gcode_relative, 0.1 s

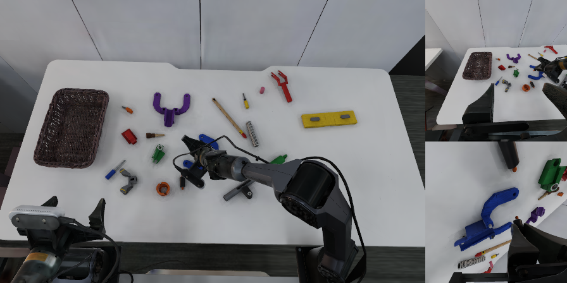R 337 34 64, 52 23 -82, 44 76 49, 17. L 117 297 285, 86 -5 -51, -6 -100 0, 99. Camera -9 15 903, 41 -3 -91, -1 -100 3

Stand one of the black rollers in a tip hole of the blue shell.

T1 G91 G1 X11.9 Y0.6 Z1.1 A-6.2 B-2.3 C1.9 S0.0
